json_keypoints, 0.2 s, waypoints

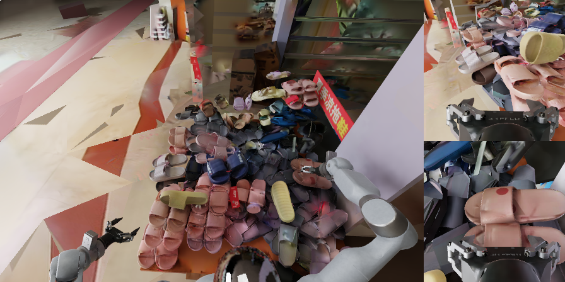R 663 -492 269, 50 0 -87, -17 -98 -10, 102. L 305 458 303, 76 -32 -57, -39 -92 -1, 102. Camera -59 70 1263, 69 2 -72, 5 -100 1
{"right": {"points": [603.6, -492.4, 373.0, 673.4, -432.1, 275.0, 653.2, -551.6, 262.8]}, "left": {"points": [213.4, 495.7, 370.7, 280.6, 401.7, 301.7, 328.4, 513.8, 303.3]}}

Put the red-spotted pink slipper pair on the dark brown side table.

{"right": {"points": [614.4, -490.8, 355.8, 680.3, -457.4, 255.2, 668.1, -525.4, 248.5]}}
